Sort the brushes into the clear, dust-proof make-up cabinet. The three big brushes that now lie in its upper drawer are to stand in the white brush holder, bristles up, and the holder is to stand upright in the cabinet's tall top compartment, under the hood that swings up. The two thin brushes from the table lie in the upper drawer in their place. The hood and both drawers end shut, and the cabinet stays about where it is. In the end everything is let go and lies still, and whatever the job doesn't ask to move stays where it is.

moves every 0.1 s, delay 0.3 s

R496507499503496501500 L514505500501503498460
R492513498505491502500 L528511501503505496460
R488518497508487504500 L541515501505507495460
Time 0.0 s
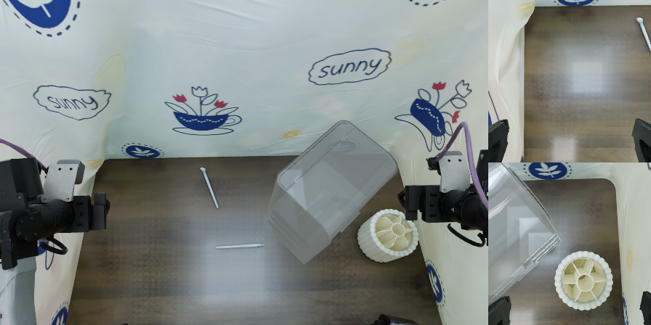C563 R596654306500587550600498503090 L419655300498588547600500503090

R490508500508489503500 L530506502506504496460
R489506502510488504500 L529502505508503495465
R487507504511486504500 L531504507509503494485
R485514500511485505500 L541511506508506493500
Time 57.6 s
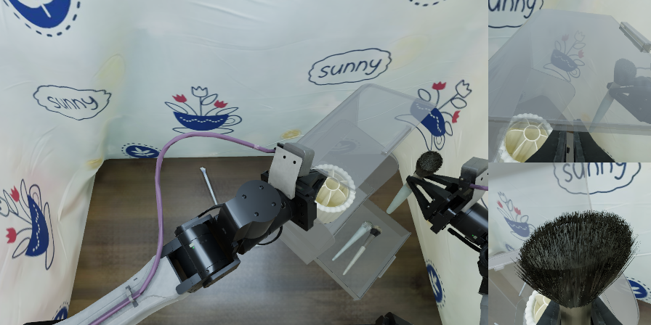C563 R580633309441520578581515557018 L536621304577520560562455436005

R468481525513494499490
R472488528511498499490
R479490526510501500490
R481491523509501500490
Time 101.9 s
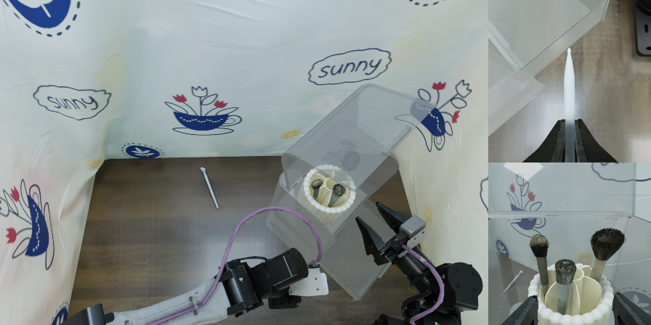C563 R567658298444500583582491556051 L537694267561579511508507401006

R500493497503492488500 L521506491503489508495
R503489498504492487500 L530502490504488507495
R502493498503493490500 L523505491503490506495
R501494498503493489500 L522511502502487506495
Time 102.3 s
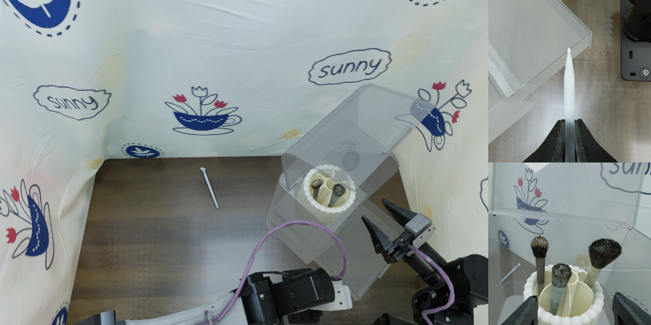C563 R569654298440503580577479560051 L546688261560579514511509401006

R501493498503493488500 L524516513502483505495
R503488498504493487500 L533517518502480504495
R504487498505493486500 L530523523501479503495
R503489497505493486500 L525527528500478502495
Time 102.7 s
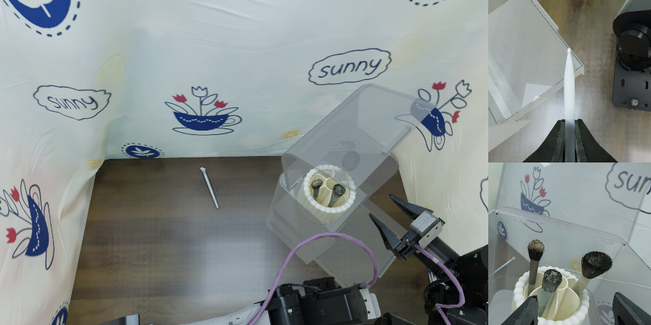C563 R571649299436505577571465561051 L556684258559578520519511402006

R501491497505493486500 L519529532499479501495
R500490497505493487500 L517530537499478501495
R500489496506493487500 L517531543498478500495
R500489496506494488500 L516531545498478499495
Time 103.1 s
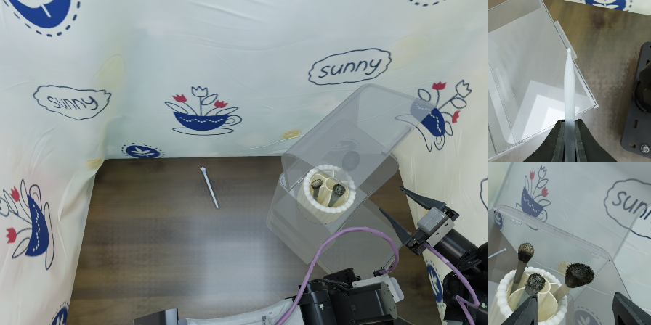C563 R573642300434509574561449560051 L568685264557577529535509407006

R499488496506495488500 L515535544498478500495
R497487496507495488500 L515537542498478500495
R497486496507495489500 L515537540498479500495
R497484496508495488500 L508548531499483501495
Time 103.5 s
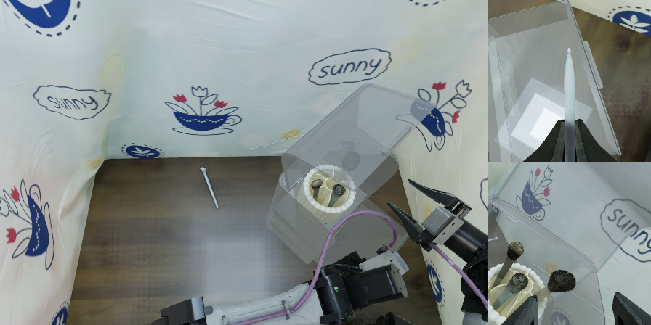C563 R574635300432511572549433556051 L575689275555575536552504414006

R497482496509495487500 L502557523499486503495
R497486496507496490500 L498554515500490504495
R496485496508496489500 L500558510501492504495
R496483497509496488500 L498563508502494504495
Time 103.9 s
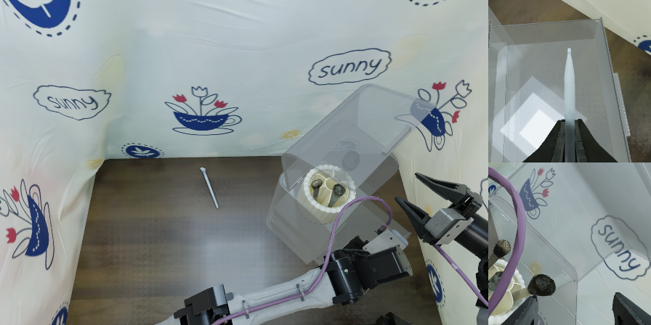C563 R574628301431512572536420548051 L581695286553573543565498424006

R496486497506496491500 L497555507502495504495
R495483499507496488500 L497544506502496504495
R494483501507496487500 L498529506503496502495
R490479506507495484500 L498522506503496502495
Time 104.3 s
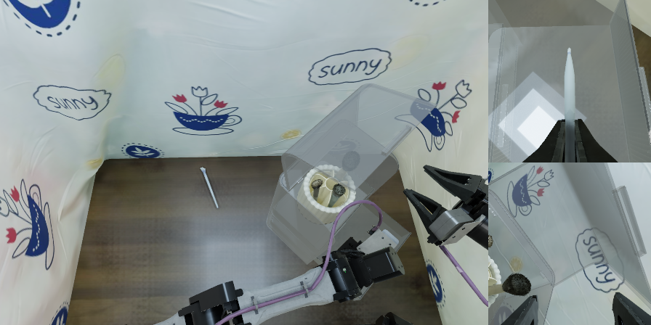C563 R574619301431512572522410537051 L581706287550575544568497426006

R488483508505496484500 L496522506503496503495
R489489508502497486500 L495521506502496503495
R491496507499499488500 L495521504502497504495
R493500506497500490500 L495520502501498504495
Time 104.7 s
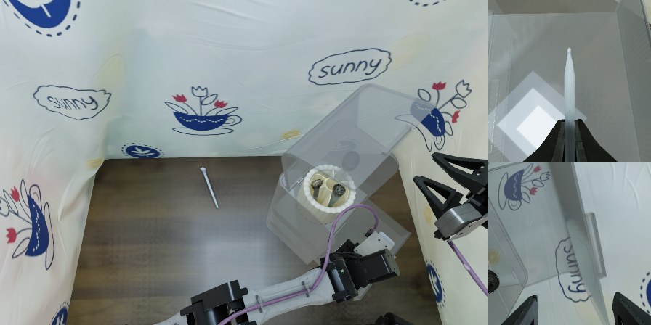C563 R573610302430514570506403524051 L582710288550574544568497427006

R494504506496501492500 L497513501500499503495
R495506505495501494500 L499504500
R496506504495501495500
R496505504495500495500
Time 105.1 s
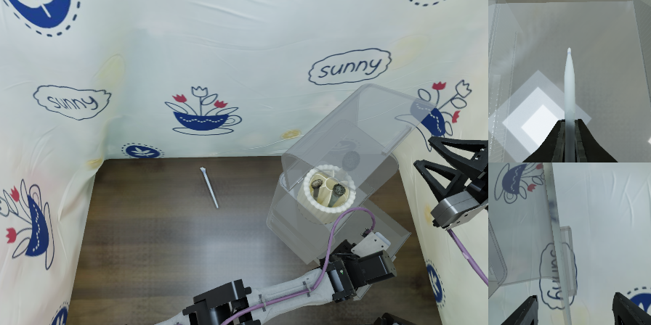C563 R570603305430518569491402517051 L580715289547575547570500429006

R496505503495500496500
R496505503495500496500
R496507502495500497500
R497509500494500498500
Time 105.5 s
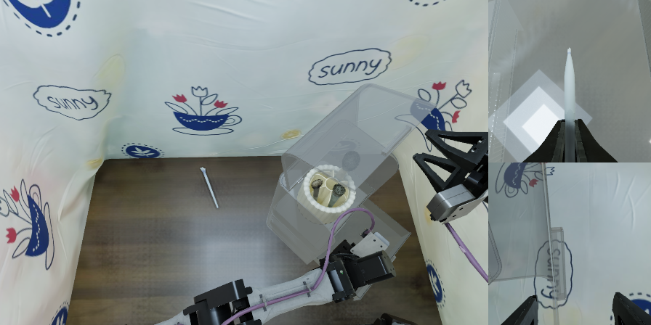C563 R568601307431521569485402515051 L580715289547575547570501429006

R498511500494500500500
R499511499494500500500
R499510499494500501500
R499510499494500501500
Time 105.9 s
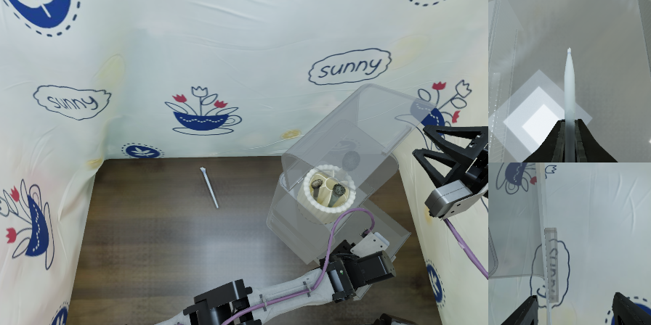C563 R568600308432523570481403514051 L580715289547575547570501429006

R499509500495500501500
R499506500496500501500
R499504500
R500502500
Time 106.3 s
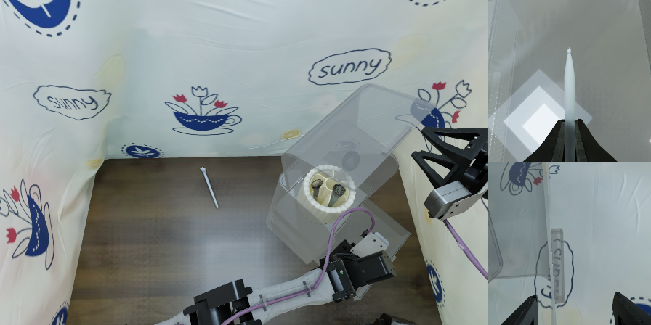C563 R568601307432525569481403517051 L580715289547575547570501429006

hold
hold
hold
hold
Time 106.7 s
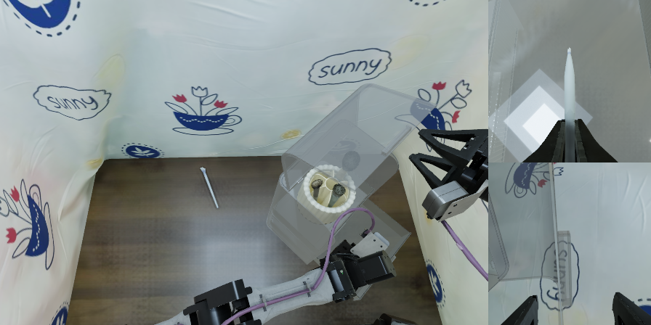C563 R567603307432527568482404520051 L580715289547575547570501429006

R493503507 L500500500500500500514
R486506515 L500500500500500500513
R481509521 L500500500500500500510
R483507525502503500500
R486503524504504500500 L500484500
R488500523504505500500 L500469500
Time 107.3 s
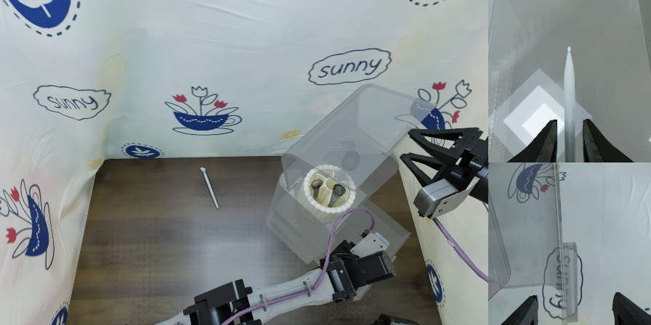C563 R564605309430528566481404521051 L580715289547575547570501429018

R491498520504504500500 L501461500
R496497515504504500500 L494458493500498500500
R501498512503504501500 L486461485500497503500
R502498508502503501500 L481467484500496504500
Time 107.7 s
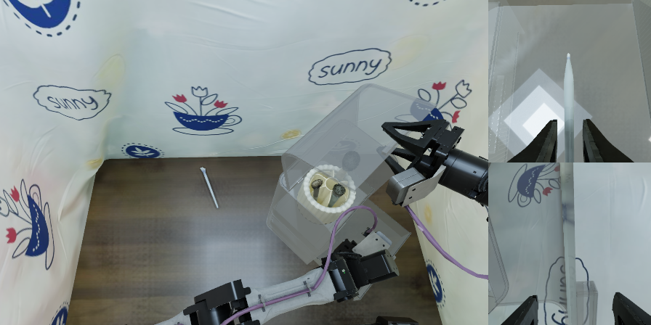C563 R557609315430529565480404522051 L581711289547575547570501429018

R504500502502502501478 L478464475501494503500
R506503498502501500478 L476460467502492501500
R509506494502501500488 L471462462502491500500
R508501493503500500500 L474469470502492500500
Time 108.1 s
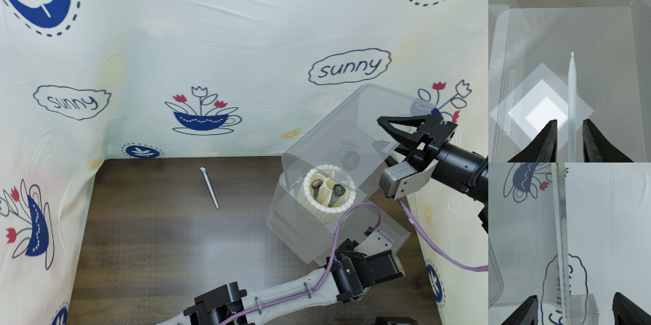C563 R556609317432529567481404521047 L578708287542578546572503430018

R511501488504500500500 L471476474502490501500
R513504484504499500500 L468480477502488501500
R516509481503499500500 L462482473502487503500
R511505484503498500500 L469479477503490501500
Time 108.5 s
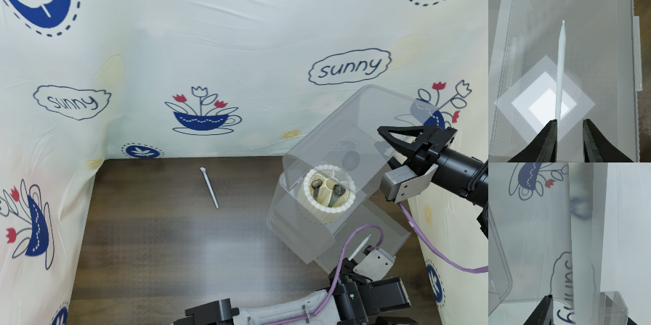C563 R558612316433530568481405523030 L573702275537580547575504434018

R510506482502498500521 L466476482503489500500
R512510480502498501521 L457478490503487500500
R517514476501499502512 L448480493502484502500
R511509480501498502500 L460479495503487500500
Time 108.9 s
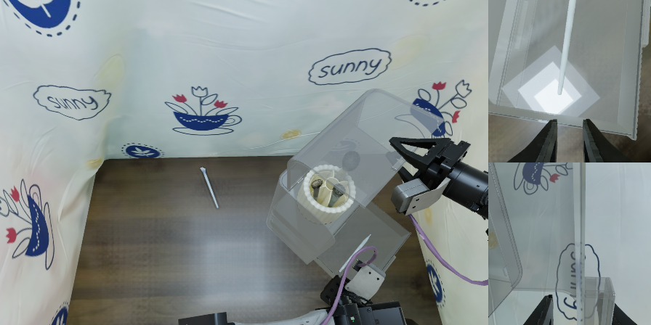C563 R564615312434529569481404522035 L565703266529582550580508440018

R509511482501500504515 L461480502503488499500
R509514484500502505515 L457485509503488499500
R513520483499505506508 L449487514502487500500
R509510487501503505500 L462483513503489499500
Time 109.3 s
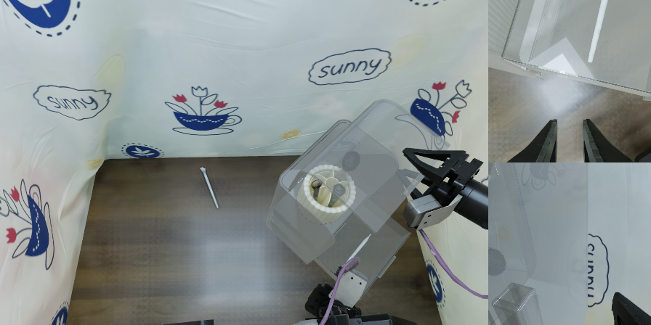C563 R569619308436529571483404523054 L554702264521583552586510450018

R508510490501504507512 L464482521503489498500
R509512492500505508512 L462485526504489498500
R511517492499507510507 L454490530503488499500
R508510494500505508500 L465487525504491498500
